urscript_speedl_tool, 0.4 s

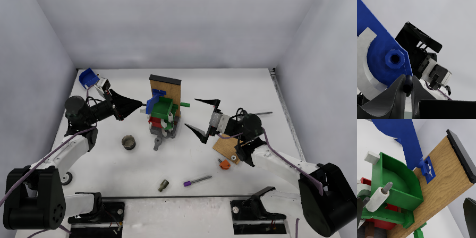R 56 597 396, -94 -14 31, 33 -60 73, 92. L -134 571 416, 86 -4 51, -2 -100 -4, 7. Camera 852, 1 85 53, 100 -1 0

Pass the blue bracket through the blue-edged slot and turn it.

speedl(in_tool([0.000, 0.000, 0.000, 0.00, 0.00, 0.00]), a=5) # right
rq_move(0) # right
speedl(in_tool([0.017, -0.001, 0.011, 0.00, 0.00, -0.02]), a=5) # left
rq_move(255) # left
